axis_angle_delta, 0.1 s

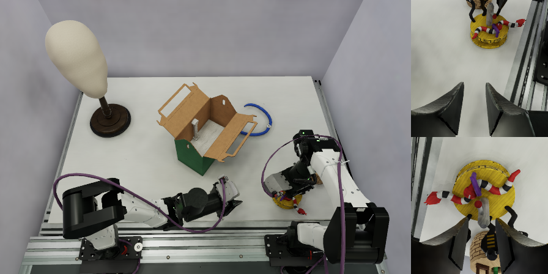R 176 -307 92, -11 18 -98, 90 43 -2, 37. L 135 -113 108, 37 -90 -21, -93 -38 -1, 30. Camera -154 3 952, 53 -1 -85, -1 -100 1

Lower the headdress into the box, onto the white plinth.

right position: 0.3 -0.2 -1.0; rotation: -0.40 -0.91 -0.10 0.6; gripper: 3.6
left position: 0.0 0.0 0.0; gripper: 3.0
